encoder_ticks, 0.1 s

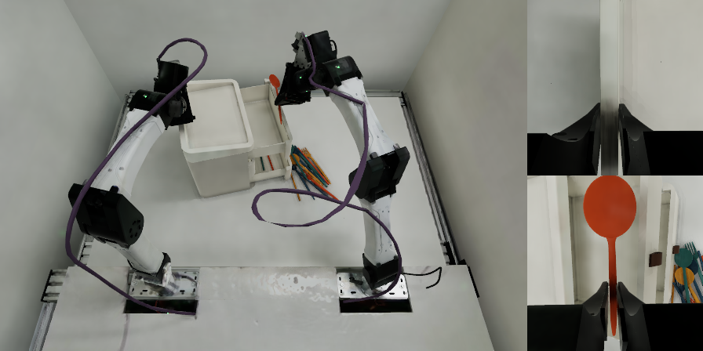R joints 23 125 142 -62 -18 25, 466 -35 281, 48 53 -70, 22 -84 -49, 6. L joints -14 94 96 -50 -20 -20, 415 254 262, 69 18 -70, 25 -97 0, 15. Camera -175 12 950, 50 0 -87, 1 -100 0
2311,3476,3662,1341,1844,2333,6,1890,3114,3141,1475,1818,1822,15

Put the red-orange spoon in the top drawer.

2369,3486,3632,1396,1888,2388,0,1892,3126,3144,1469,1821,1815,0
